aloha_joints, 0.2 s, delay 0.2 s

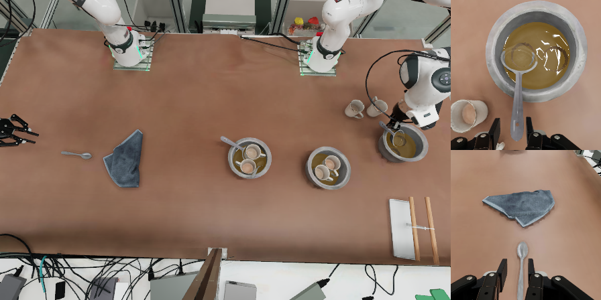R joints -52 34 18 -91 29 99 -131, 560 -758 189, 9 71 -70, 99 -11 1, 30. L joints 25 -1 -5 -140 21 135 -64, 431 723 162, -10 26 -96, 91 -37 -19, 36. Camera 881 24 1037, -32 -1 -95, -3 100 0
[0.428, -0.019, -0.083, -2.440, 0.372, 2.349, -1.125, 0.41, -0.902, 0.602, 0.308, -1.588, 0.510, 1.721, -2.285, 0.34]

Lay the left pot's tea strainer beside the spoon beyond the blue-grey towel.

[0.443, 0.048, -0.077, -2.501, 0.473, 2.499, -1.207, 0.40, -0.902, 0.602, 0.308, -1.588, 0.510, 1.721, -2.285, 0.34]
